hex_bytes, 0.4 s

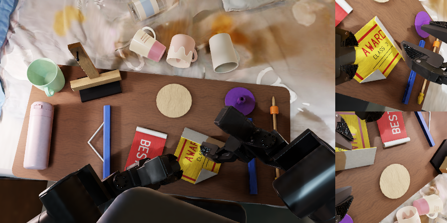R 119 769 144, -45 83 33, 55 -3 84, 65. L 23 810 54, 62 74 25, 38 0 -93, 0. Camera 925, 0 97 26, 100 0 0

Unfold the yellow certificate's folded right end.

8767638538D67A071F3F37A680786A800800800FFF
